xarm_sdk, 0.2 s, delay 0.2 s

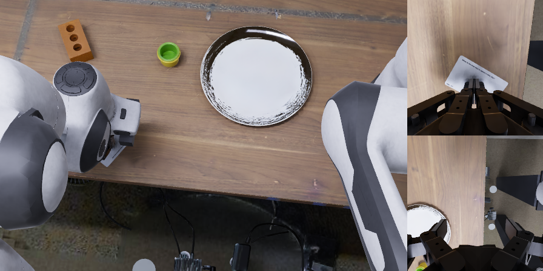R 332 -240 310, 0 1 -100, -100 0 0, 85. L 379 247 21, 2 1 -100, -100 2 -2, 1. Camera 13 0 1109, 35 3 -94, 10 -100 0
right.set_servo_cartesian([332.2, -239.9, 309.8, -179.7, 0.3, -90.1])
right.set_gripper_position(849)
left.set_servo_cartesian([379.3, 247.3, 21.0, -178.8, 0.4, -90.9])
left.set_gripper_position(11)

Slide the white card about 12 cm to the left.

left.set_servo_cartesian([363.8, 301.0, 19.1, -179.9, 0.0, -91.1])
left.set_gripper_position(4)
